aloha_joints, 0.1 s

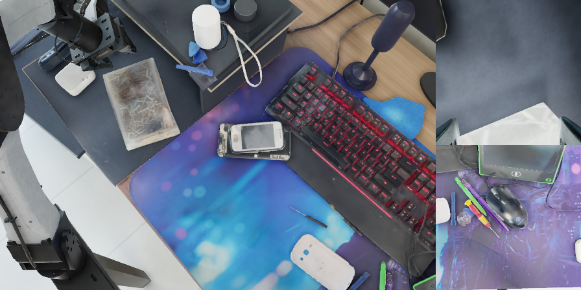R joints -13 78 97 -84 -6 -11, 276 -278 311, 44 0 -90, -2 -100 -1, 98. L joints 50 116 80 -43 23 -18, 319 500 49, 42 -12 -90, 81 -40 43, 63. Camera 159 8 746, 24 27 -93, 75 -66 0
[0.866, 2.023, 1.390, -0.745, 0.409, -0.310, 0.64, -0.236, 1.353, 1.700, -1.466, -0.105, -0.186, 1.00]

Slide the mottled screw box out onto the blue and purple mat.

[0.840, 2.004, 1.297, -0.657, 0.426, -0.352, 0.63, -0.236, 1.353, 1.700, -1.466, -0.105, -0.186, 1.00]
